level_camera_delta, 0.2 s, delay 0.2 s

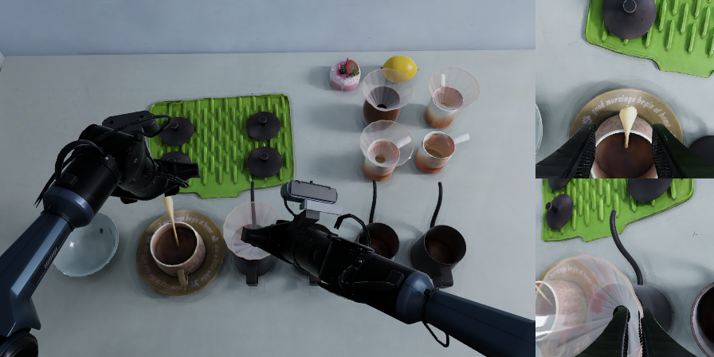R -15 722 260, -38 78 49, 90 44 0, 7. L -218 700 332, -4 97 23, 98 0 18, 40. Camera 862, -4 90 44, 100 4 0

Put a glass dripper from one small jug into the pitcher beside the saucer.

R499524498500499502493 L500500500500500500499
